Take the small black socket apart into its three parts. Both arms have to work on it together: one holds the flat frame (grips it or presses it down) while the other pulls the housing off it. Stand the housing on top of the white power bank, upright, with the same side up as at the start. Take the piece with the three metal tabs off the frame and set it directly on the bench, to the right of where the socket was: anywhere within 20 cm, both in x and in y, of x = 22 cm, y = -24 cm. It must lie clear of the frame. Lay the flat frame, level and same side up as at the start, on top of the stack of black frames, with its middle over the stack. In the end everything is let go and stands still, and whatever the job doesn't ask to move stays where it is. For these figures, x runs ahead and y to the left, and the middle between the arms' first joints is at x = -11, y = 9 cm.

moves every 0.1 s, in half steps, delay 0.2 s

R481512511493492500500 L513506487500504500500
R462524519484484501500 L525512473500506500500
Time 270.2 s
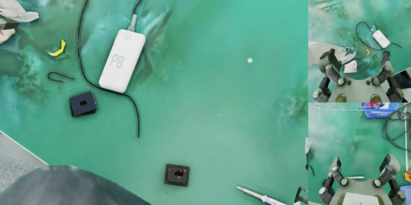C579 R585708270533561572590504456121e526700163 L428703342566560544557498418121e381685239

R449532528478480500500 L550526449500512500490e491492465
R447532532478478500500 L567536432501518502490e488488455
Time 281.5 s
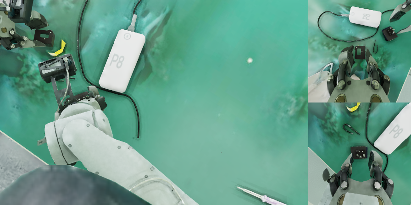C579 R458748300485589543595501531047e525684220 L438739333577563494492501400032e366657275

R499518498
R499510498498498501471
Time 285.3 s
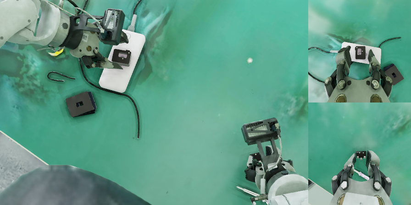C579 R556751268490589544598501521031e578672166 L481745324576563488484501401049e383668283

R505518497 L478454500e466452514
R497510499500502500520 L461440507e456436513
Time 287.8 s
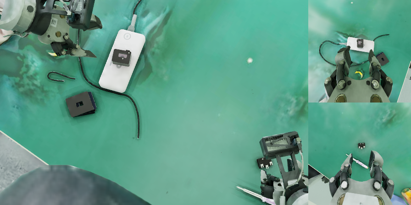C579 R561739260490589545598501519050e582664157 L469728325577563489485501401050e370649286

hold
hold
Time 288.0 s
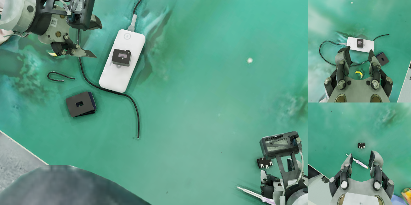C579 R561739260490589545598501519050e582664157 L469728325577563489485501401050e370649286

hold
hold
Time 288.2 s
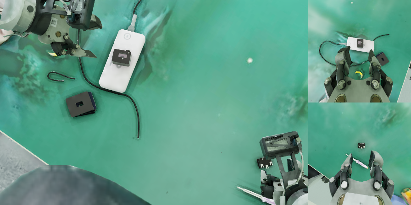C579 R561739260490589545598501519050e582664157 L469728325577563489485501401050e370649286

done
